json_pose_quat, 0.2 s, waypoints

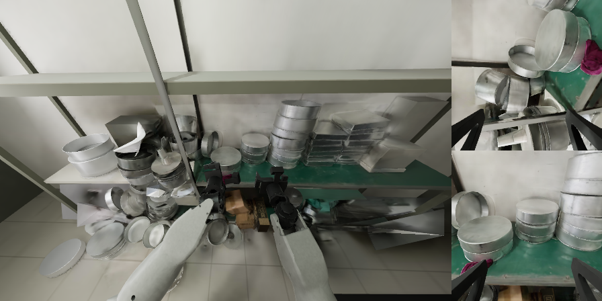R 566 -129 286, 99 0 -11, 0 -100 0, 89. L 576 110 294, 95 0 -30, -29 -18 -94, 89. Base. Camera 153 62 730, 80 0 -60, -1 -100 -1
{"right": {"position": [0.566, -0.129, 0.286], "rotation": [0.000, -0.744, 0.000, -0.668], "gripper": 0.089}, "left": {"position": [0.576, 0.110, 0.294], "rotation": [0.380, -0.618, 0.517, -0.453], "gripper": 0.089}, "base": [0.000, 0.000, 0.000]}

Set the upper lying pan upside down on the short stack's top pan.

{"right": {"position": [0.566, -0.128, 0.285], "rotation": [0.001, -0.744, 0.000, -0.668]}, "left": {"rotation": [0.381, -0.618, 0.517, -0.454]}, "base": [0.009, -0.003, 0.000]}
